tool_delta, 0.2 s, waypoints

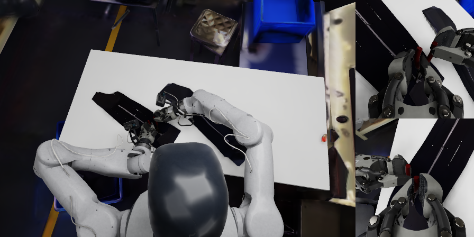R -116 1049 378, -89 42 -18, 2 43 90, 9. L -141 1063 347, 11 49 87, 87 -47 15, 9. Camera 1144, -1 94 34, 100 1 0

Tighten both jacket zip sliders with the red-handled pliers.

R503500502499495496491 L501505500500497504491
